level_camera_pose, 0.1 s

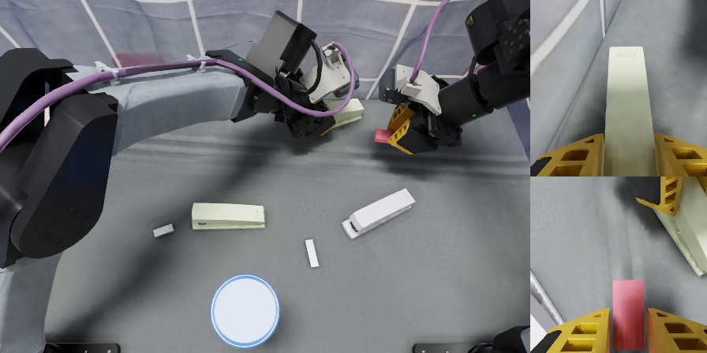R 206 464 284, -55 83 6, 16 4 99, 19. L 106 514 358, 65 71 25, 36 0 -93, 27. Camera 554, 0 91 41, 100 0 0
R552616321445583506516504599019 L526628339565571525536500407027

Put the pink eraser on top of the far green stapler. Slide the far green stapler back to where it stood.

R552616321446584505516505599015 L526628339565572525536500407022
